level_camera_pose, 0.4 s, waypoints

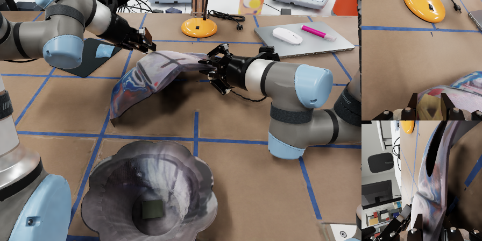R 61 394 572, -61 34 71, 13 93 -34, 22. L -102 408 689, 60 69 41, 79 -46 -40, 30. Camera 481, -1 73 68, 100 1 0
R515599393439534571513593466022 L475602422560569541579454460030

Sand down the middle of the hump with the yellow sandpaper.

R515599393439534571513593466000 L474603423561569539579452461000
